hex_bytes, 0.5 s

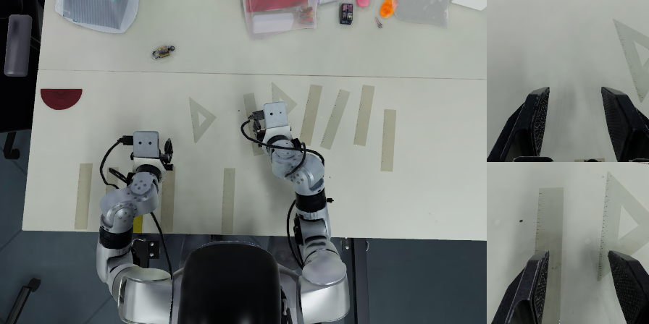R 73 822 213, -16 72 68, 98 4 19, 46. L -179 800 156, 2 67 75, 100 1 -3, 41. Camera 857, 2 99 14, 100 -2 0

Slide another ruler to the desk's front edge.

85B7878A37917E280677F7DE7567C97FC8097EF800
